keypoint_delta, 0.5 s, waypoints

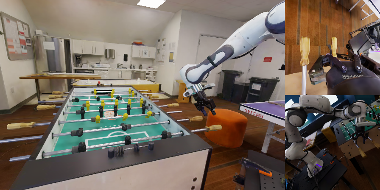R 450 317 805, 53 81 -26, 27 -45 -85, 69. Camera 481, 1 26 97, 100 -6 0

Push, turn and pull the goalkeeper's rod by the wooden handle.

R534522518500499490501497501
